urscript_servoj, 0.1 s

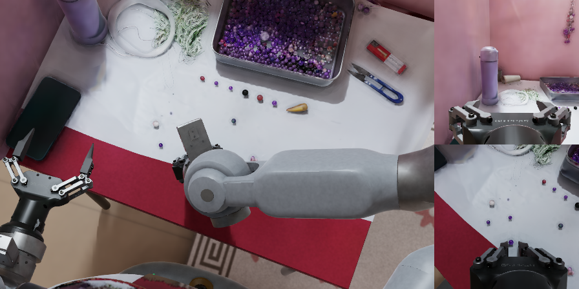R joints 17 72 -86 117 128 -14 60, 339 67 17, 31 25 -92, 63 -78 0, 19. L joints 147 -73 -35 -142 -13 -14 -16, 276 267 156, 97 5 -22, 5 -100 0, 102. Camera 86 -59 1147, 24 8 -97, 30 -95 0
servoj([0.2956, 1.2577, -1.5083, 2.0502, 2.2393, -0.2422, 1.0406]) # right
rq_move(207) # right
servoj([2.5707, -1.2669, -0.6125, -2.4767, -0.2203, -0.2527, -0.2800]) # left
rq_move(0) # left

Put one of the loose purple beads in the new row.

servoj([0.2789, 1.2590, -1.5039, 2.0346, 2.2281, -0.2613, 1.0315]) # right
rq_move(251) # right
